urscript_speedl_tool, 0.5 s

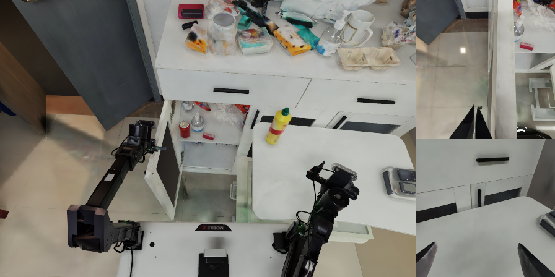R 474 768 321, 53 17 83, 84 0 -54, 88. L -225 850 466, 2 79 61, 99 6 -10, 0. Camera 949, 2 87 50, 100 -2 0

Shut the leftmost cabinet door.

speedl(in_tool([0.000, 0.000, 0.000, 0.00, 0.00, 0.00]), a=5) # right
rq_move(0) # right
speedl(in_tool([0.045, 0.204, 0.028, -0.20, 0.03, 0.29]), a=5) # left
rq_move(253) # left
